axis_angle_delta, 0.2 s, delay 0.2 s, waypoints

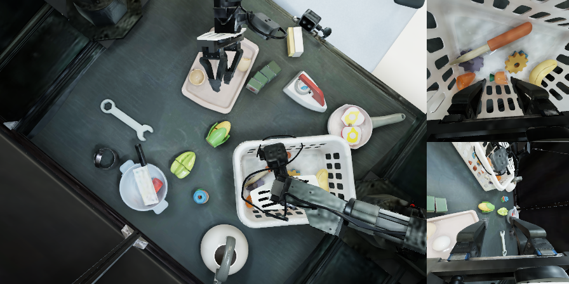R 4 -54 160, 62 57 -54, 69 -5 72, 47. L 114 233 38, 0 20 -98, -80 59 12, 58. Camera 159 42 757, -7 -5 -100, -62 78 0

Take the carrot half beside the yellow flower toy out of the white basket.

right position: 0.0 0.0 0.0; rotation: 0.31 0.82 -0.49 0.1; gripper: 4.6
left position: 0.0 0.5 -1.3; rotation: 0.92 0.34 -0.18 0.1; gripper: 5.9
